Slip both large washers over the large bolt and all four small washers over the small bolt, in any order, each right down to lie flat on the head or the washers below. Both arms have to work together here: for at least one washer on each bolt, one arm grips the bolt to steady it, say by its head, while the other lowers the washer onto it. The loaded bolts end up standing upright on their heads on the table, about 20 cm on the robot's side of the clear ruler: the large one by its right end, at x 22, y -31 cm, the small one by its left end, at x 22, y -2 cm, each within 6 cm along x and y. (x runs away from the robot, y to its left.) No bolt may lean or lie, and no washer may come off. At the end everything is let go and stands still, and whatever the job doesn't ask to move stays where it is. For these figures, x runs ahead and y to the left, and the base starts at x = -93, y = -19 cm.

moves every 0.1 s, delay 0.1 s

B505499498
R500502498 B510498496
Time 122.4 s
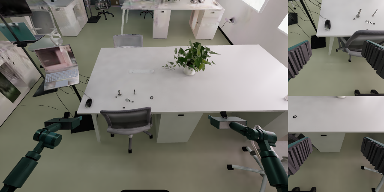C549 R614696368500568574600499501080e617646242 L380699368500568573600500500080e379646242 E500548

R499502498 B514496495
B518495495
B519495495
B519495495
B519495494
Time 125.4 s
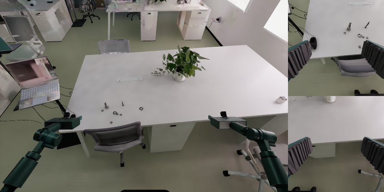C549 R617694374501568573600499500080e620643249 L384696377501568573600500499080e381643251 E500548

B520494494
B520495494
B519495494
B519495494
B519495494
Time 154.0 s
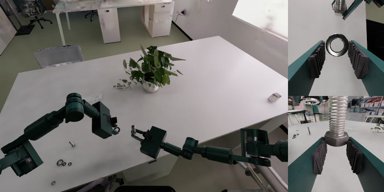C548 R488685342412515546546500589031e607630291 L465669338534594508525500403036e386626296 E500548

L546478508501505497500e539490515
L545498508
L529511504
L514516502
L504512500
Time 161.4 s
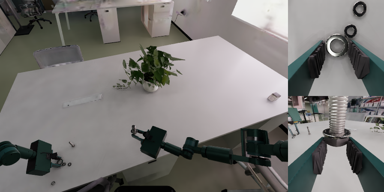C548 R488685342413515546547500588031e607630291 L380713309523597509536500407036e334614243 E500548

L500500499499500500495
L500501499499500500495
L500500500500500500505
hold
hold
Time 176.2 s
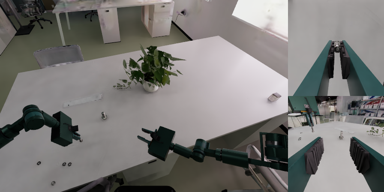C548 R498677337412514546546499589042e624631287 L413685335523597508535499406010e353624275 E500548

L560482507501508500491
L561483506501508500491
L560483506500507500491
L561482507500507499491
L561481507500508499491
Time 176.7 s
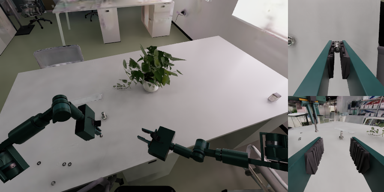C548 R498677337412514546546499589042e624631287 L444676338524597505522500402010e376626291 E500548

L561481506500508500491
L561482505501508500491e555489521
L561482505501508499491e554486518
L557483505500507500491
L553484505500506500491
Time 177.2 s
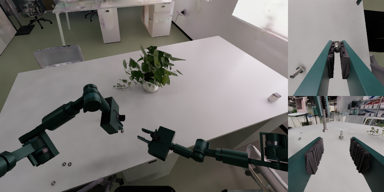C548 R498677337412514546546499589042e624631287 L475667341524597502508500400010e402620303 E500548

L536500503500505499491
L520515502
L506513501
L502503500
hold
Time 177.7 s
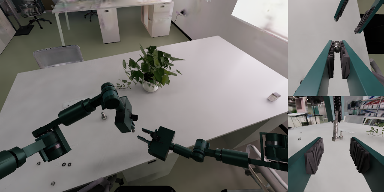C548 R498677337412514546546499589042e623631287 L488669342525597500503499400010e414616306 E500548

hold
R495505502
R491510504
R485514505499500499500
R481516507
R482515507499500499500
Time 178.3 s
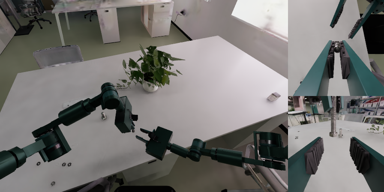C548 R494682339413516546547500588042e617631288 L488669342525597500503499400010e414616306 E500548

R483513505
R487501504501500501500
R491489503501500502500
R496491503501500502460
R498496502500500501460
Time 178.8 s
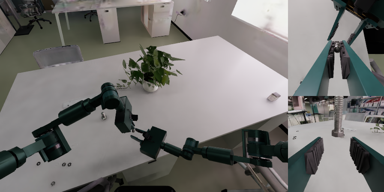C548 R487684341412515546547500588037e608630290 L488669342525597500503499400010e414616306 E500548

R499499500500500500467
R500500500500500500478
R500500500500500500484
R500500500500500500484
R500500500500500500484 L500500500500500500521
L500499500500500500521
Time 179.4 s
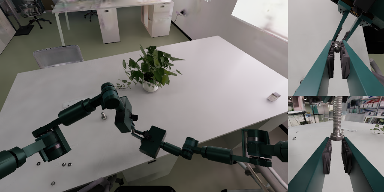C548 R487683342413514546547500588016e607630290 L488669342524597500503499400012e413616306 E500548

L488497499500500500515
L476496499
L460499497500499501505
L449500494500498501505
L442507489500496500500
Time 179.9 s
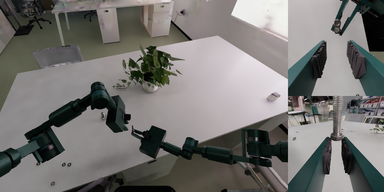C548 R487683341413514546547500588016e607630290 L479667341525597501503500400032e406618305 E500548

L440514485500494500500
L439518483499494501500
L439517483499494501500
L439517483500494500500
L439517483500494500500
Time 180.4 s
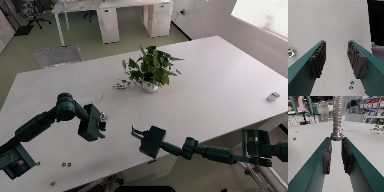C548 R487683341413514546547500588016e607630290 L446674333525597503513500401034e377626291 E500548

L439517483500494501500
L440516483500494501500e455499458
L439516483499494500500e457495456
L439517483499494500500
L439517483500494501500
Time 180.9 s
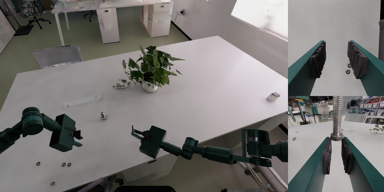C548 R487683341413514546547500588016e607630290 L414682325524597506523500403034e353625269 E500548

L440516482500494501500
L440516482499494500500
L440516482499494500500
L440516482500494500500
L440516482500494501500
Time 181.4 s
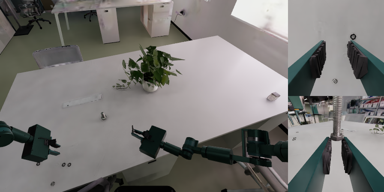C548 R487683341413514546547500588016e607630290 L386689317524597508532500405034e335616250 E500548

L440516482499494501500
L440516482499494500500
L447520484500494500500
L454524485500495500500
L473526491
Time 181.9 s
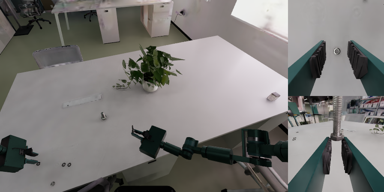C548 R487683341412514546547500588016e607630290 L353700308522597511542501409034e326605235 E500548

L491528496
L500516500
L500505500
hold
hold
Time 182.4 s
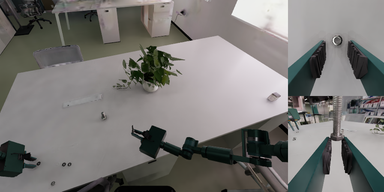C548 R487683341413514546547500588016e607630290 L348708306522597511544500410034e328607234 E500548

hold
L502503500500500500493
L502507500499500500493
L502509500
L502509500
L501507500
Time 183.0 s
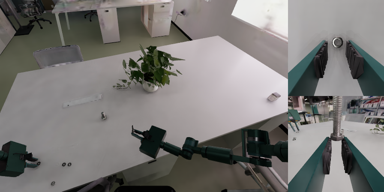C548 R487683341413514546547500588016e607630290 L349711306522597510544500410028e329609235 E500548

L500505501
L500504500
L501503500
L501502500500500500486
L500501500500500500486
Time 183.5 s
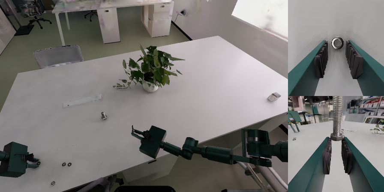C548 R487683341412514546547500588016e607630290 L349713307522597511544500410024e330610235 E500548

L500501500500500500493
L500501500500500500495
L500500500500500500495
L501501500500500500495
L502489500500499500504
L502477500
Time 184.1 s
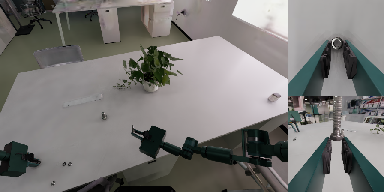C548 R487683341413514546547500588016e607630290 L349712307522597511544500410019e330610235 E500548

L516471503500501499500
L530468507500503499500
L544472511501504499500
L552477514501504498500
L556479515501504498500
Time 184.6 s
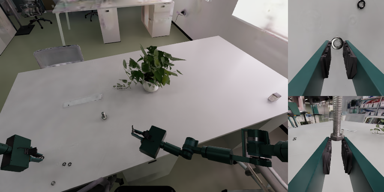C548 R487683341413514546547500588016e607630290 L360699310523597511542500409019e328607236 E500548

L556479516501503498500
L556479516501504498500
L556479516501504498500
L557479516501504498500
L557478517501504498500
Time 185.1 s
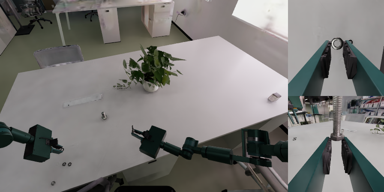C548 R487683341413514546547500588016e607630290 L393687318528595510535499406019e338618251 E500548

L557478517501503498500
L557478516501503498500
L557478516501504498500
L557479516501504498500
L557478516501504498500
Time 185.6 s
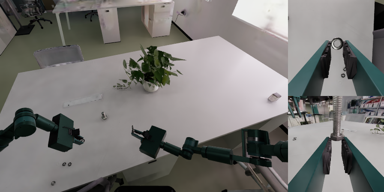C548 R487683341413514546547500588016e607630290 L423676326532594509529499404019e355627271 E500548

L557478516501504498500
L557478516501504498500
L558478515501504498500
L558478515501504497500
L557478515501503497500
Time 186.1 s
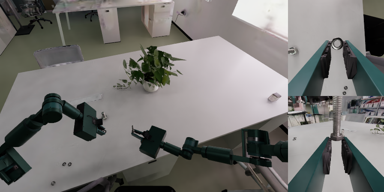C548 R487683341413514546547500588016e607630290 L453664334536593508522499403019e379627290 E500548

L557480515501503498500
L558481515501504498500
L553493512
L547505509e540494505
L529513504e524501497
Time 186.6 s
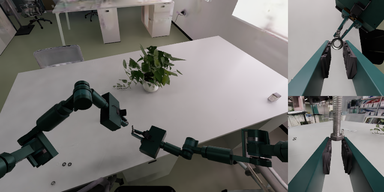C548 R487683341413514546547500588016e607630290 L481658341539592507518499402019e400622301 E500548

L514517501
L503511500
L500503499
hold
hold
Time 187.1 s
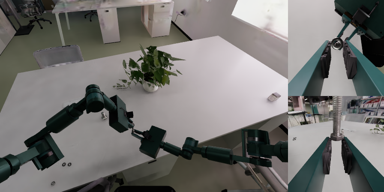C548 R487683341413514546547500588016e607630290 L486663342539592506518499402019e406623300 E500548

hold
L498503499
L495506498
L496507499
L498507500
L502506500
L504506499
L503505499
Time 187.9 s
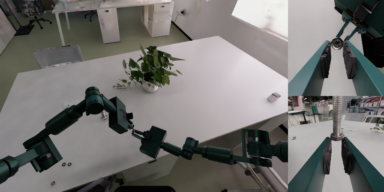C548 R488684342413515546547500588016e608630290 L486665341540591507518499402019e405624299 E500548

L502505500
L502506500
L501507500
L499507500
L497508501
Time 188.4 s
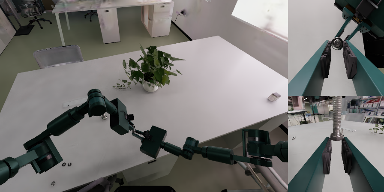C548 R488684342413515546547500588016e608630290 L487668341539592507518499402019e405624298 E500548

L498505501
L499506500
L499509500
L499506500
L500505500
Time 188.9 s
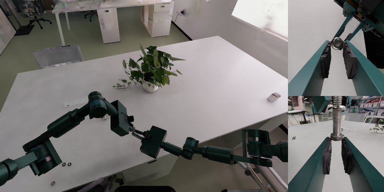C548 R488684342413515546547500588016e608630290 L487672341540592507518499402019e405625297 E500548

L500508500
L499508500500500500516
L499506500500500500516
L499503500500500500510
hold
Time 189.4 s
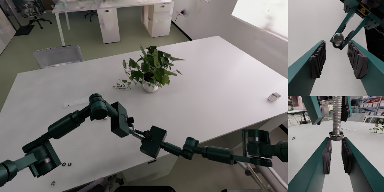C548 R488684342413515546547500588016e608630290 L486675341539592506518499402034e404626296 E500548

hold
hold
L489498498
L476495496
L460498491500499501500
L450501487500498502500
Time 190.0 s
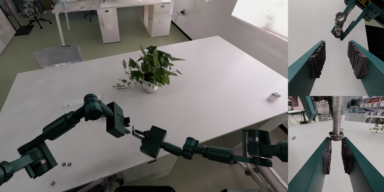C548 R488684342413515546547500588016e608630290 L482674341539592507518500402034e400627295 E500548

L444509482499496503500
L443515479499495503500
L441519477499495503500
L441519477499495503500
L441519477498494503500
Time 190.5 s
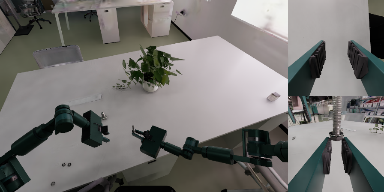C548 R488684342413515546547500588016e608630290 L450680330534594508525500403034e376632280 E500548

L442519477498494503500
L442518477499495503500
L442518477499495503500
L441519477499495503500
L441518476499495503500e466485457
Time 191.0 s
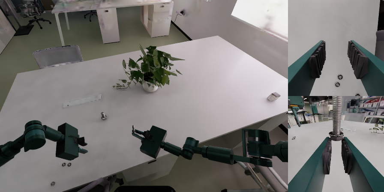C548 R488684342413515546547500588016e608630290 L420689318529595510535499406034e353628260 E500548

L441518476499495504500e469482458
L442518476498495503500
L448522479499495503500
L454526481499495503500
L474528487499497501500
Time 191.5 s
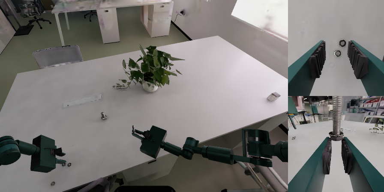C548 R488684342413515546547500588016e608630290 L392699308523597511543500410034e339619241 E500548

L490528495
L498516499
L501504500
hold
hold
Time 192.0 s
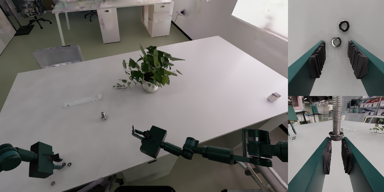C548 R488684342413515546547500588016e608630290 L386708305522597510545500411034e338618237 E500548

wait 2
L500504501500500500492
L500507502500500500492
L500508502
L500509501
L500507500
L500505500
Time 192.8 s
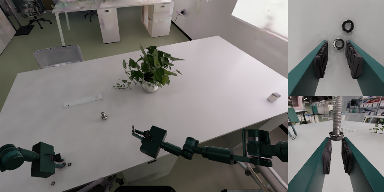C548 R488684342413515546547500588016e608630290 L386711306522597511545500411027e339620237 E500548

L500504500
L500503500
L500502500500500500486
L500501501500500500486
L500500500500501500493
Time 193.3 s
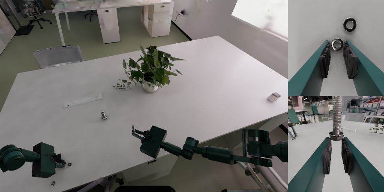C548 R488684342413515546547500588016e608630290 L386713306522597511545500411020e340620237 E500548

L500500500500500500495
L500501500500500500495
L500501500500500500495
L501488500500500500504
L502475501
L517467507500502500500
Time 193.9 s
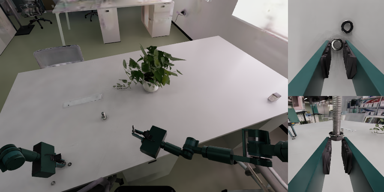C548 R488684342413515546547500588016e608630290 L387710306522597511544500410019e340620239 E500548

L530463512500503499500
L544465518501504497500
L551470519501505497500
L556471522502505497500
L555471522502505498500
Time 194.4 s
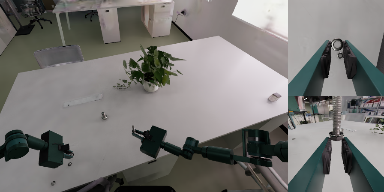C548 R488684342413515546547500588016e608630290 L403694313525596510539499408019e344624248 E500548

L555471522501505497500
L555470522501505497500
L556470522501505497500
L556471521501505497500
L555471521502505497500
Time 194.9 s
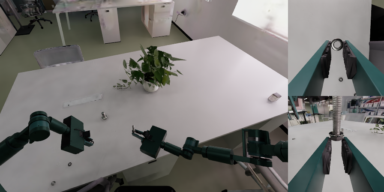C548 R488684342413515546547500588016e608630290 L435677325531595509530499405019e365631273 E500548

L555470521502505497500
L556470521501505497500
L556470521501505497500
L556471520501505497500
L557473520501505497500
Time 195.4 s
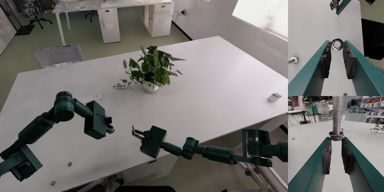C548 R488684342413515546547500588016e608630290 L464662335537593508521500402019e388628293 E500548

L553487516501503498500
L549501511
L531512505
L515517502
L505511501
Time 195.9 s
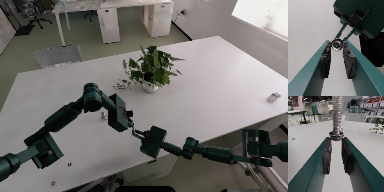C548 R488684342413515547547500588016e608630290 L486661341539592507518500402019e406622301 E500548

L501503500
hold
Le504502497
Le504502498
hold
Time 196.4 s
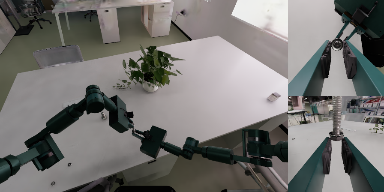C548 R488684342413515546547500588016e608630290 L487663342539592507518500402019e406623300 E500548

hold
hold
L499503500
L498506500
L499507500
L499507500
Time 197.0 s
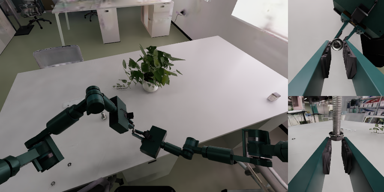C548 R488684342413515546547500588016e608630290 L487664341539592507518500402019e406623299 E500548

L502506499
L504505499
L503505500
L503505500
L502505500
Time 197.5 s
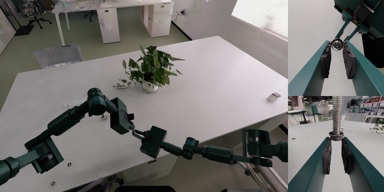C548 R488684342413515546547500588016e608630290 L487667341539592507518500402019e406624298 E500548

L502505500
L499507501
L497508501
L498505501
L499506500
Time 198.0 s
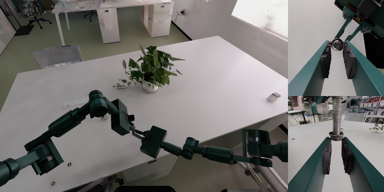C548 R488684342413515547547500588016e608630290 L487670342539592507518500402019e406625297 E500548

L499509500
L500510500
L500510500
L500506500
L500504500500500500517
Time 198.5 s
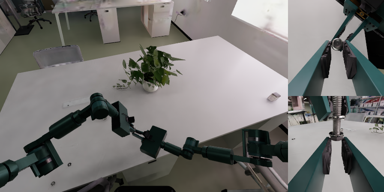C548 R488684342413515547547500588016e608630290 L487674342539592507518500402019e406626296 E500548

L500504500500500500517
L500503500500500500510
hold
hold
hold
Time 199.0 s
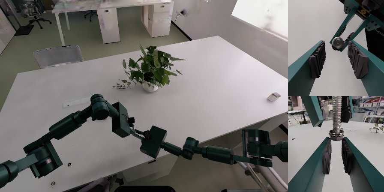C548 R488684342413515547547500588016e608630290 L487675342539592507518499402035e405626295 E500548

L489497498
L478495496
L463498492
L453500487500499501500
L447508482499496503500
L446515479499495504500
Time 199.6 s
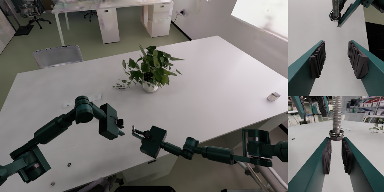C548 R488684342413515547547500588016e608630290 L474674338539592508518501402035e394629292 E500548

L445518478499495503500
L444519477499494503500
L444519477498494503500
L445519477498495503500
L445519477499495503500
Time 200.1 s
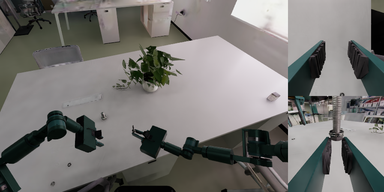C548 R488684342413515547547500588016e608630290 L442683325532594509529499404035e370633273 E500548

L445519476499495504500
L445518477499495504500
L446518477499495503500
L445519476499494503500e469486457
L445519476499494503500e471483458
